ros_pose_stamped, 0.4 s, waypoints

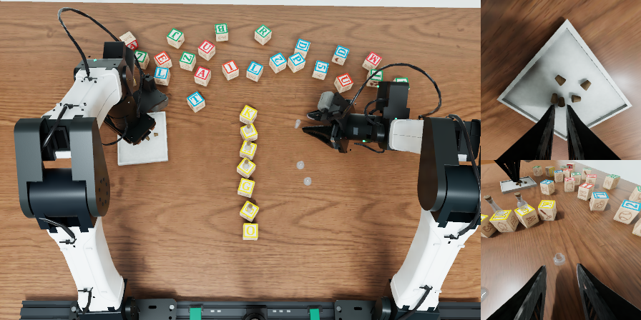R 414 -127 30, 29 86 -43, 95 -32 -1, 37. L 383 263 22, -2 0 -100, -62 -79 1, 17. Camera 20 42 877, 34 -1 -94, 0 -100 2
right_pose: {position: {x: 0.4142, y: -0.1273, z: 0.0298}, orientation: {x: -0.691, y: -0.488, z: -0.431, w: 0.315}}
right_gripper: {position: 0.0366}
left_pose: {position: {x: 0.3827, y: 0.2625, z: 0.0222}, orientation: {x: 0.945, y: -0.326, z: -0.010, w: 0.004}}
left_gripper: {position: 0.0167}

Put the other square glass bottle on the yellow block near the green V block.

right_pose: {position: {x: 0.4139, y: -0.1275, z: 0.0299}, orientation: {x: -0.690, y: -0.488, z: -0.431, w: 0.316}}
right_gripper: {position: 0.0370}
left_pose: {position: {x: 0.3823, y: 0.2616, z: 0.0172}, orientation: {x: 0.945, y: -0.327, z: -0.011, w: 0.004}}
left_gripper: {position: 0.0170}
